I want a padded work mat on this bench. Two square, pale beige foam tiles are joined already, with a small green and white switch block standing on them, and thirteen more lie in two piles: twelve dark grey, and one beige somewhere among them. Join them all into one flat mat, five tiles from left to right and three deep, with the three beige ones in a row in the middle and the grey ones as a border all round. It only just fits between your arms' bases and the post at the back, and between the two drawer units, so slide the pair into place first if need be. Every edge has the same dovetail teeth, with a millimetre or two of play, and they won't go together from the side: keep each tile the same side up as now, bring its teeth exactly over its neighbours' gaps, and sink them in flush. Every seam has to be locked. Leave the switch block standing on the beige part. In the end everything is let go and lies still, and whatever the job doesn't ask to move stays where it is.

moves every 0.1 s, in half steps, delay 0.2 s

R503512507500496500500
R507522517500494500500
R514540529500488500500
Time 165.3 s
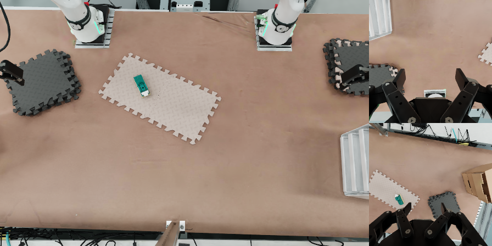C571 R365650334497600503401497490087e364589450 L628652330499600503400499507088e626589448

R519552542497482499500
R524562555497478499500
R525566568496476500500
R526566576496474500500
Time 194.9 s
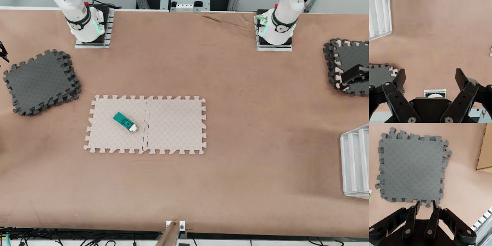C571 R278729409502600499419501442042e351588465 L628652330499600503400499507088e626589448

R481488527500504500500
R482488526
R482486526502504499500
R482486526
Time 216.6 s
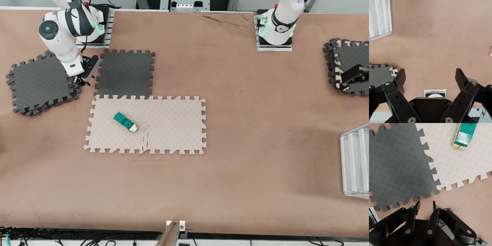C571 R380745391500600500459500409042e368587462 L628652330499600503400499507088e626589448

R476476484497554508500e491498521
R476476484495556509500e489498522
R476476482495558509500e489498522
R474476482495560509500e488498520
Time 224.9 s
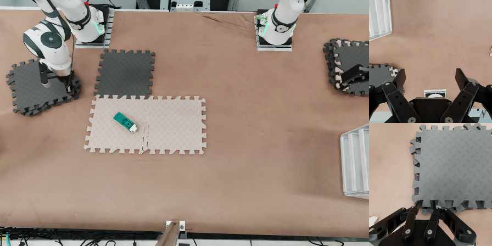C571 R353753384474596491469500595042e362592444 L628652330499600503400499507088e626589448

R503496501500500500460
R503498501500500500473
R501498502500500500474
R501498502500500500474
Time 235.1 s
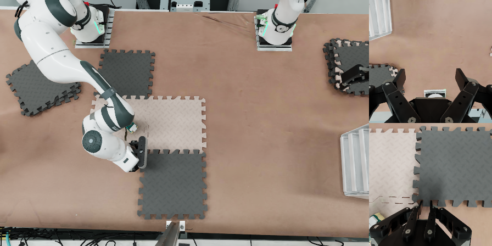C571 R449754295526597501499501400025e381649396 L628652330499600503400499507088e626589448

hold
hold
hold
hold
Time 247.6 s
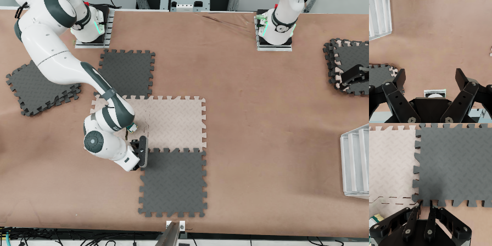C571 R449757297526597503499503400025e380650395 L628652330499600503400499507088e626589448

R502494495
R502494495
R502494495499502498514
R502494495499500498510
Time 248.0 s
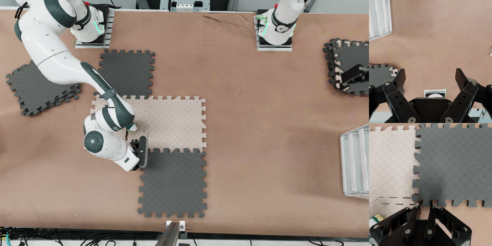C571 R449757297526597503498503400025e380650395 L628652330499600503400499507088e626589448

R502496495499500498510
R503498497
hold
hold
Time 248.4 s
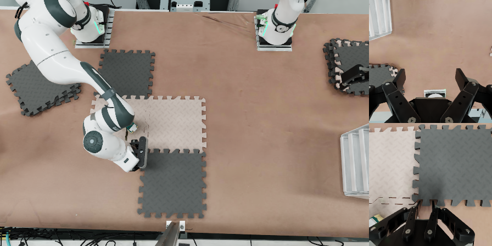C571 R449756296526597502497503400036e380650395 L628652330499600503400499507088e626589448

R503502503
R503502503
R503502503
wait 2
R498512501
R494524500
R494522500
R495516498
R497512497
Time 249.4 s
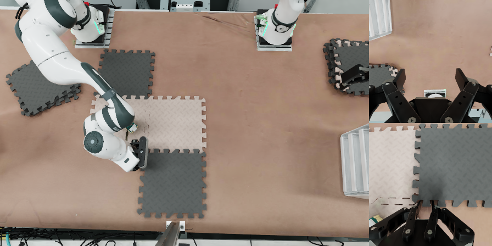C571 R450757296526596502497503400035e380650395 L628652330499600503400499507088e626589448

R501512497
R504512499
R507512497
R510512498
R513510499
R514508499
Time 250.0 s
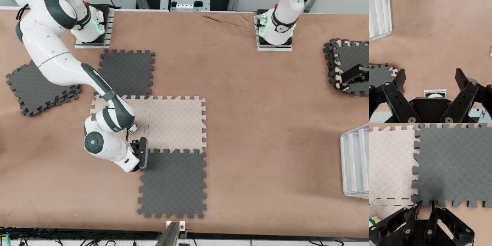C571 R450758296527596502497503400035e380651395 L628652330499600503400499507088e626589448

R514504499
R510502498
R506502498
R499500496501500502504
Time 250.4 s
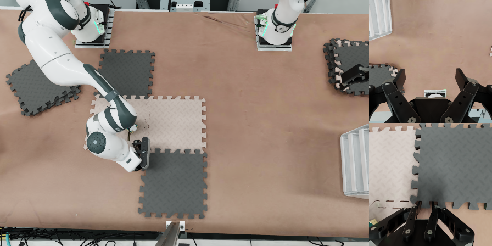C571 R452759296527596502497503400035e381652395 L628652330499600503400499507088e626589448

R492496497
R492478497501500502506
R493458498
R492428501
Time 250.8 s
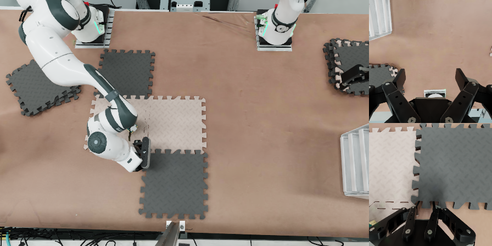C571 R452759296527596502497503400039e382652395 L628652330499600503400499507088e626589448

R491400504
R490412506
R487436510
R486468514
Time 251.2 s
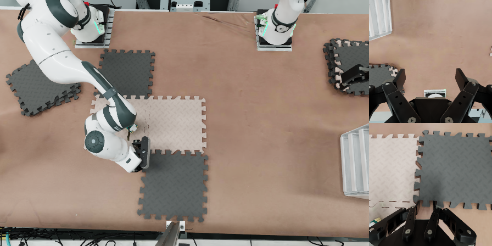C571 R453751294528596501498502400041e382650395 L628652330499600503400499507088e626589448

R487492516
R488500518
R489498515
R492494512
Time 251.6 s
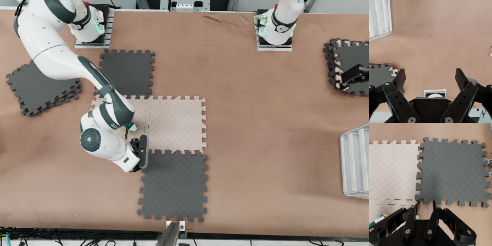C571 R452746294527596501498502400041e381647396 L628652330499600503400499507088e626589448

R497490508
R500488504
R501492504
hold
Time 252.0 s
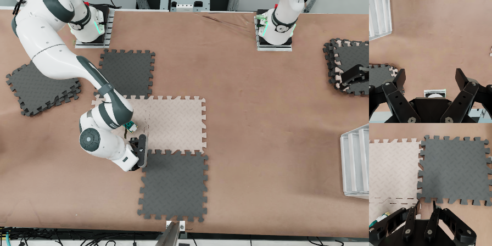C571 R451746295526596502497503400041e380646396 L628652330499600503400499507088e626589448

hold
R501504497
R501504497
R500504496
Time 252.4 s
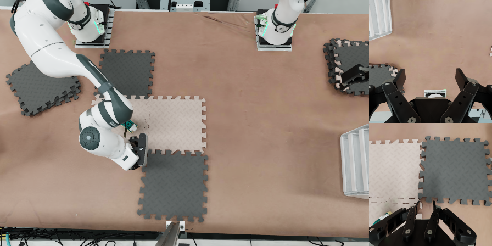C571 R451745296526597503498503400041e380644397 L628652330499600503400499507088e626589448

R503502497
R503502497
R503502497
R503502497
R503502497
R503514497499502498500
R505524496499504498500
R505538496499506498500
R506546493497508499500
R505538491497506499500
R503534492
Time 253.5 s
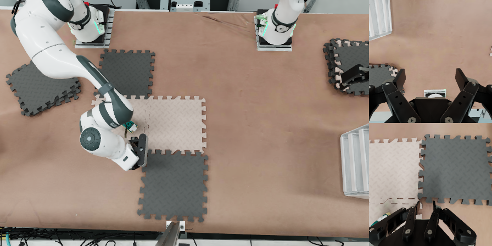C571 R451747296526596503496504400041e380646396 L628652330499600503400499507088e626589448

R502528493
R501520491
R500518489
R500518489
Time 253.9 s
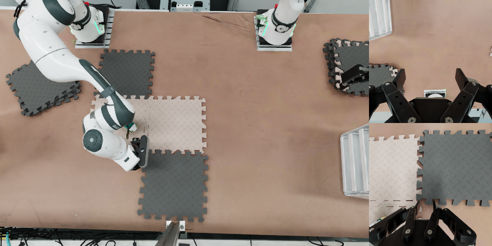C571 R452752297527596503495504400041e380648396 L628652330499600503400499507088e626589448

R499518487
R499518487
R499516487
R499514487
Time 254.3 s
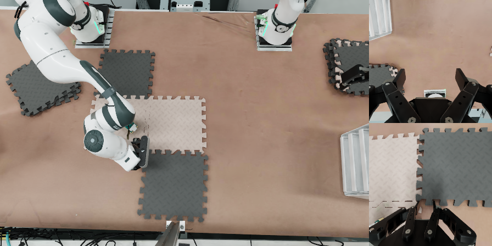C571 R452754297528596503494505400041e380649395 L628652330499600503400499507088e626589448

R499512486
R499512486
R499514486
R499516486
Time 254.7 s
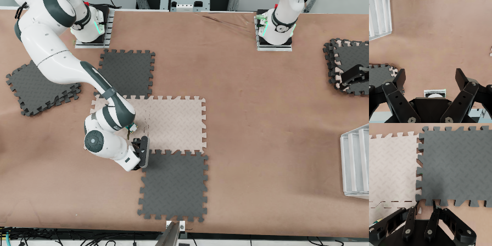C571 R452755297528596503494505400041e380650395 L628652330499600503400499507088e626589448

R499516486
R499516486
R499514487
R499514487
R499514487
R500512489
R501510491
R502502495
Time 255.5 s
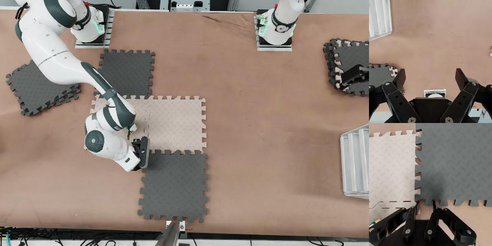C571 R452757296527596502494504400041e381650395 L628652330499600503400499507088e626589448

R502492495
R499488498498500501460
R496490500501500502460
R494494502501500502461
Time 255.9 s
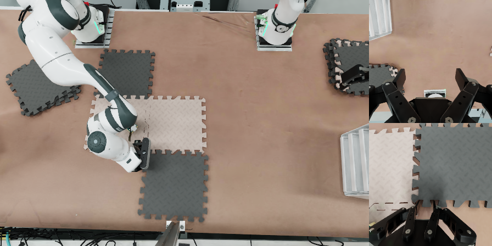C571 R452758295527596501493503400041e382652395 L628652330499600503400499507088e626589448

R495494504501498502473
R495494504501500502474
R497494503501500502474
R498494505
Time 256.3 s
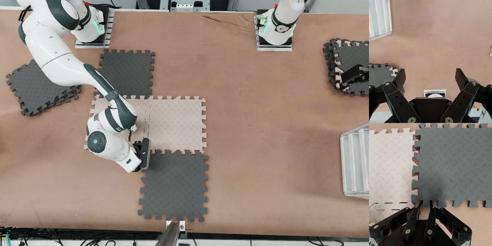C571 R452758295527596500494502400026e382652395 L628652330499600503400499507088e626589448

R498496505
R498496505
R500498504
R500498504
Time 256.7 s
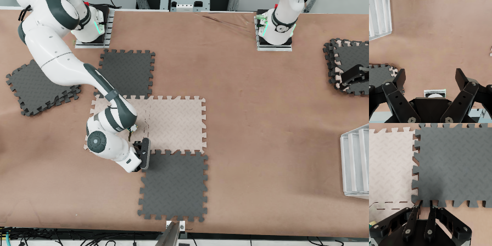C571 R452758295526596500494502400026e382652395 L628652330499600503400499507088e626589448

R500500504
R501500504
R501500504
R501500504
R501500504
R500500504
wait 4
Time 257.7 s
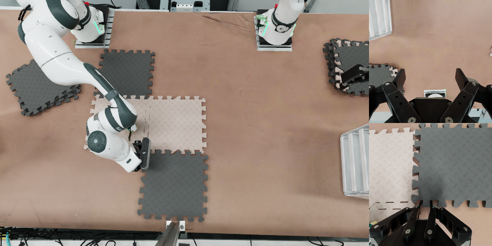C571 R452757295526597501493503400026e382652395 L628652330499600503400499507088e626589448

hold
hold
hold
hold
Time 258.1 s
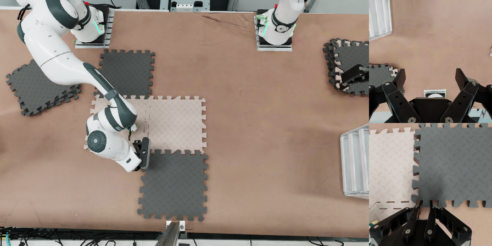C571 R452757296526597501494503400026e381651395 L628652330499600503400499507088e626589448

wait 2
R499498496499498498490
R495496498500494500490
R490494497500492500490
R489494500500490500490
R487492501500490500490
R486492503500488500490
R489494504500490500490
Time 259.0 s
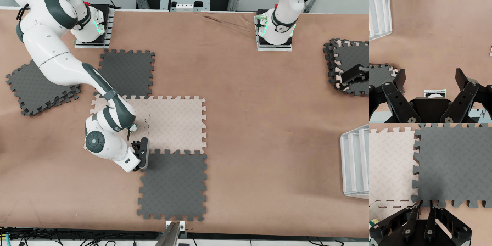C571 R451757295527596501495502400026e380651395 L628652330499600503400499507088e626589448

R491496506503492501490
R495496504503494501490
R498498505501494502490
R499498503501494502514
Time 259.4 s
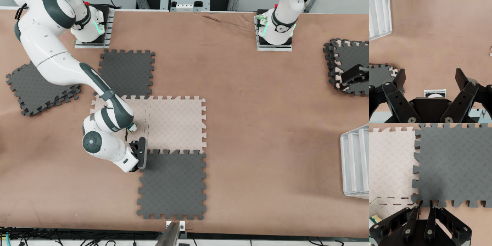C571 R449756295527596501497502400026e379650395 L628652330499600503400499507088e626589448

R499498503501494502509
R499498503501496502509
hold
hold
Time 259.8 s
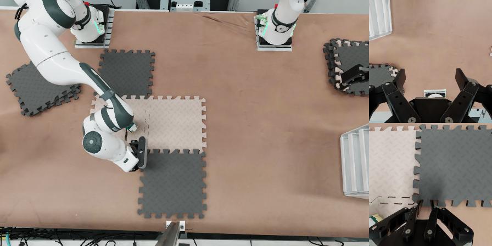C571 R449756296527596502498503400034e379650395 L628652330499600503400499507088e626589448

hold
hold
hold
hold
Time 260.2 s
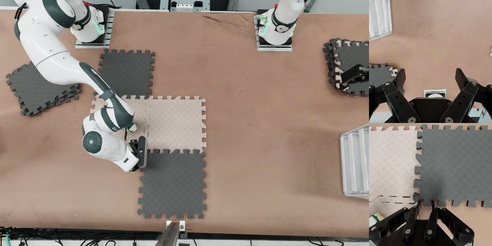C571 R449756296526597503499503400035e379650395 L628652330499600503400499507088e626589448

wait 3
R497512497
R495524498
R495524498
R494522496
R498516494
R503514492
R506514493
R510514494
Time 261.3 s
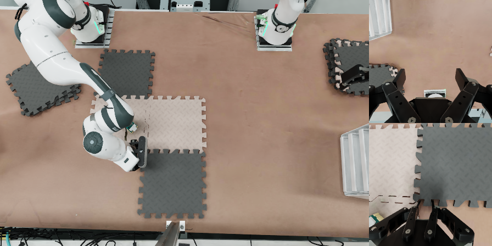C571 R449757296526597503500503400035e380651395 L628652330499600503400499507088e626589448

R514514492
R517514493
R517514493
R517514493
R516514492
R516512492
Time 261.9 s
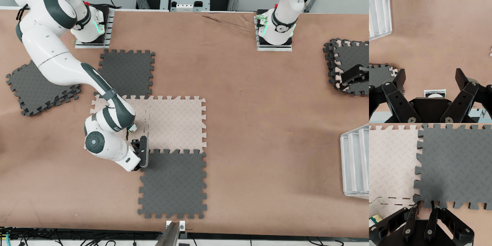C571 R450757297526597503500503400035e380651395 L628652330499600503400499507088e626589448

R512510491
R507510491
R501508491500504500505
R494504491500504500505
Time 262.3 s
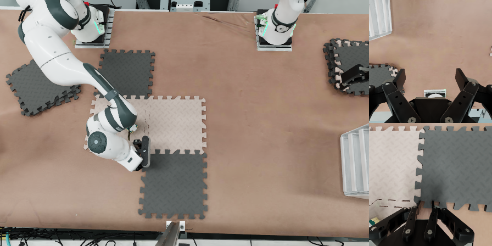C571 R452758297526596503501503400035e381652395 L628652330499600503400499507088e626589448

R495486493500504500507
R495468493
R496436495
R495408498
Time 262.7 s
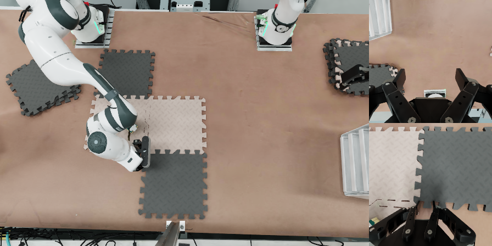C571 R452757296526596503501502400041e381652395 L628652330499600503400499507088e626589448

R496420501
R498446505
R497476510
R498500512504504499500
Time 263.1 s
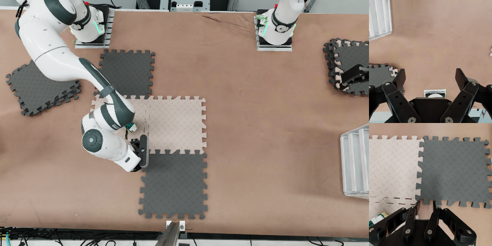C571 R452747294526597502501501400042e381648396 L628652330499600503400499507088e626589448

R499508513503504497500
R498508512503504497500
R501504508
R501498504
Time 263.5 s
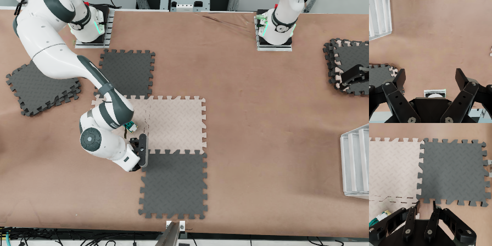C571 R451745295525597502501502400042e381646396 L628652330499600503400499507088e626589448

R504494500
R504494500
R503494501
R501496502
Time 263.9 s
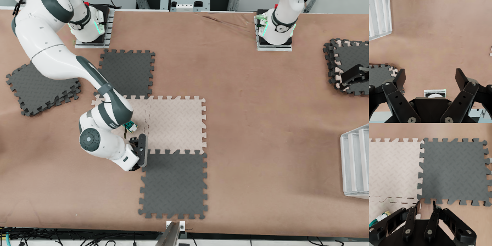C571 R451746295526596502500503400042e380646396 L628652330499600503400499507088e626589448

hold
hold
hold
hold
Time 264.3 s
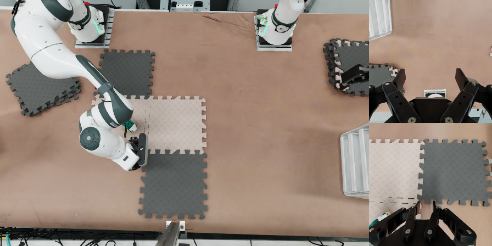C571 R452745296526596502500502400042e380645396 L628652330499600503400499507088e626589448

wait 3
R504478500 L512512515500488500460
R505454502 L525522531500476500460
R524440516500498496500 L539536549500462500460
R541434533502498493500 L550546566497452499471
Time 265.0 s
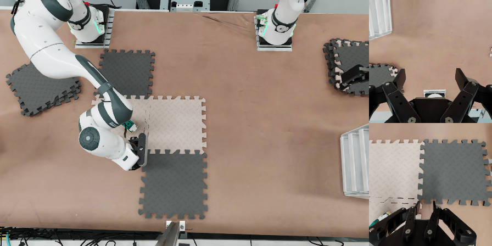C571 R452744295527596502499502400042e379644396 L628652330499600503400499505080e626589448

R557444551503496490500 L556550577496448500486
R563456561502498488500 L557550583495448498495
R566468564501498487500 L555550586495448498500
R566474564500498485500 L555550584495448498500
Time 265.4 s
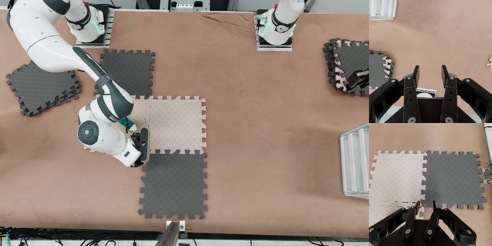C571 R458735298531595502500502400042e379639398 L635659337498600504402499481042e628588453

R564474563502498484500 L553552580495448498500
R563472561502498484500 L556552577495446498500
R564468559500498485500 L557554574495446498500
R566466558500498485500 L558554572494446496500
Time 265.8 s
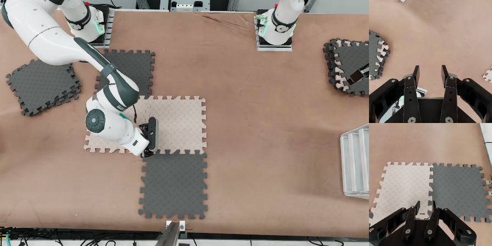C571 R469732307538592502501502400042e379634400 L643666347497600504410499455042e631587463

R568466557500498485500 L561554568494448496500
R568466557500498485500 L561552566494448496500
R568466557500498485500 L561552562494448496500
R567466555500498485500 L562552559494446496500
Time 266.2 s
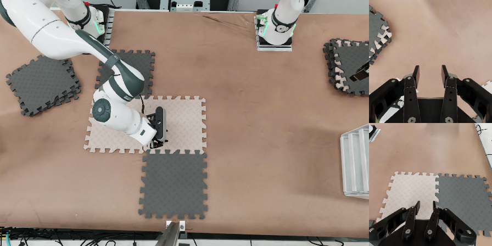C571 R480728316546589503503502400042e378630402 L652674355497600503426500433042e632587470

R567464555500498485500 L565552556494446496500
R566464553500498485500 L565552556495448498500
R566464553500498485500 L566552553497448497500
R568462553500498483500 L567552551496448495500
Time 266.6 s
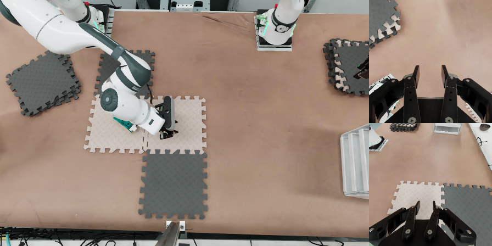C571 R491724324552585504504502400042e379628404 L661682363497600502447500415042e632587474

R568462553500498483500 L568552546496448495500
R568462553500498483500 L569552544496448495500
R567462551502498484500 L570554541496448495500
R569462550502498484500 L574554540498448494500
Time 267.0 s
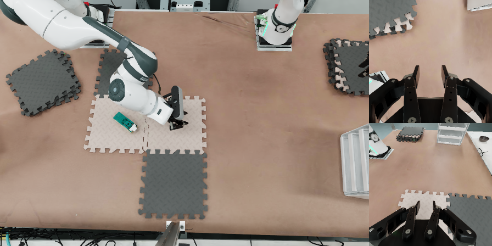C571 R502720333559581504506501400042e380627404 L671690369497600501472500404042e632587475

R570460547502500482500 L574558535499448496500
R575462548502500482500 L576560530500448496500
R577464547502500482500 L579564525500448496500
R579464548502498482500 L579564520502448495500
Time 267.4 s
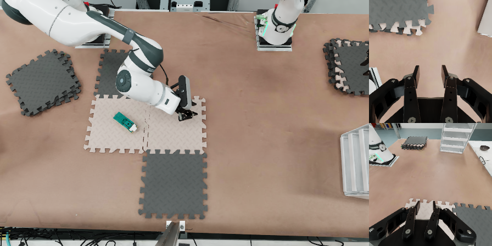C571 R512715341565576505507501400042e381626405 L682697375498600499499499400042e632587475

R583464547501498480500 L579564516502446495500
R585466546503498480500 L579562514501446497500
R587466545503500480500 L579560510501446497500
R588468543505500479500 L579556505499446498500
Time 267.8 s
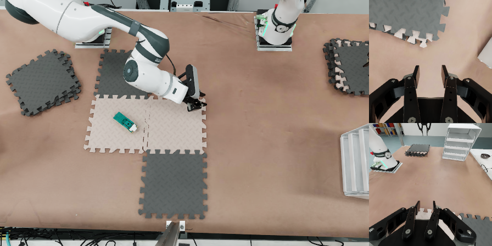C571 R521710350570572506508500400042e383626406 L693705378499600500525500403042e634587469

R588466543505500479500 L578554497500444500500
R590466542505500479500 L578552491500444500500
R590464542504500477500 L578552486500444500500
R590464542504500477500 L580552484500444500500
